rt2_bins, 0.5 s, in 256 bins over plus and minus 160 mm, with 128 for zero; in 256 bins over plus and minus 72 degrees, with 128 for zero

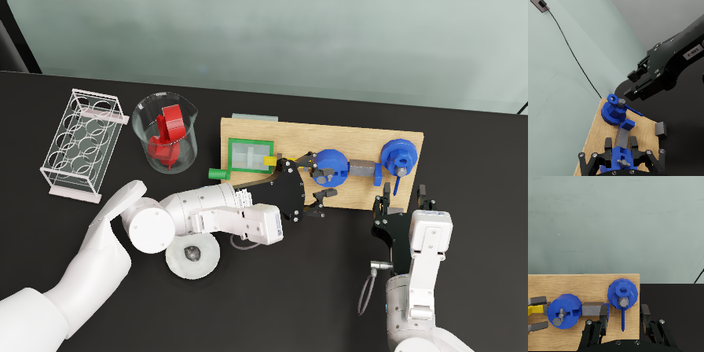R 596 -173 163, 98 4 -17, 4 -100 0, 40. L 605 -62 156, 42 -89 -18, -77 -24 -59, 23. Camera 192 -28 1007, 44 6 -90, 13 -99 0

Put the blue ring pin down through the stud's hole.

1 128 128 128 128 128 128 107 128 128 128 128 128 128 171
